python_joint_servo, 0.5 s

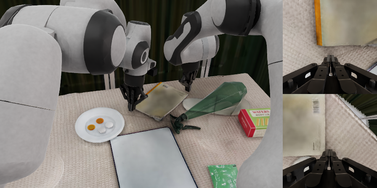R joints -4 41 0 -100 -7 144 -84, 670 -301 36, 4 -6 -100, 64 -76 7, 1. L joints -26 46 -1 -88 5 126 -25, 595 -46 35, -11 12 -99, -77 -64 1, 1. Camera -184 72 726, 77 -15 -62, -20 -98 0
right.servo_j([-0.073, 0.719, 0.009, -1.752, -0.117, 2.510, -1.460])
right.gripper.move(0.001)
left.servo_j([-0.456, 0.806, -0.022, -1.542, 0.084, 2.193, -0.438])
left.gripper.move(0.001)

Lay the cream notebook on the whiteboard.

right.servo_j([-0.067, 0.766, 0.003, -1.718, -0.124, 2.543, -1.437])
right.gripper.move(0.000)
left.servo_j([-0.458, 0.847, -0.019, -1.497, 0.088, 2.195, -0.438])
left.gripper.move(0.000)
